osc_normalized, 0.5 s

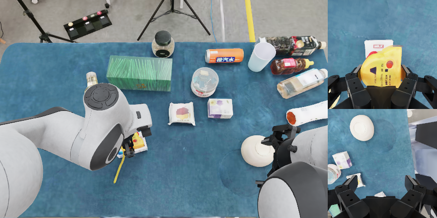R 345 -225 312, 7 14 -99, -99 11 -6, 85. L 396 129 94, -3 -2 -100, -91 -42 4, 66. Camera 235 -21 839, 36 7 -93, 15 -99 -1

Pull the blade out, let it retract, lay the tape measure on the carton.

[0.200, 0.504, -0.325, 0.683, -0.174, -0.400, 0.46, -0.020, -0.518, 0.469, -0.391, 0.461, 0.514, 0.40]
